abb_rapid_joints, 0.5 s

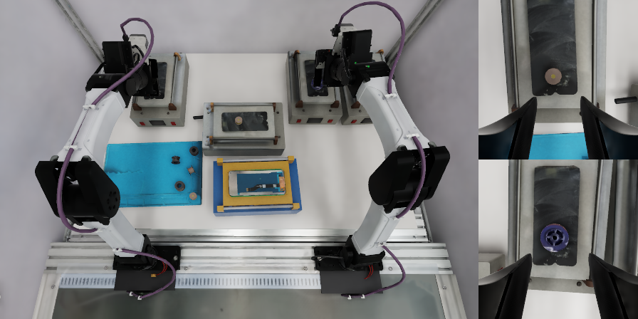R joints 6 117 106 -34 3 2, 538 -249 170, 71 4 -71, 5 -100 0, 64. L joints 0 110 95 -32 0 2, 505 309 168, 70 0 -72, -2 -100 -2, 47. Camera 20 24 844, 34 0 -94, 0 -100 0
T_ROB_R: MoveAbsJ [6.0,116.9,106.1,-34.4,2.6,2.5], vmax, fine, tool0;
T_ROB_R: g_MoveTo 64.4;
T_ROB_L: MoveAbsJ [-0.1,109.7,95.5,-31.9,-0.2,1.5], vmax, fine, tool0;
T_ROB_L: g_MoveTo 46.8;

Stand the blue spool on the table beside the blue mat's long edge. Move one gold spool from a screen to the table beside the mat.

T_ROB_R: MoveAbsJ [6.8,117.5,107.5,-35.1,2.8,2.0], vmax, fine, tool0;
T_ROB_R: g_MoveTo 64.9;
T_ROB_L: MoveAbsJ [0.6,110.3,97.4,-32.5,-0.4,0.6], vmax, fine, tool0;
T_ROB_L: g_MoveTo 47.5;
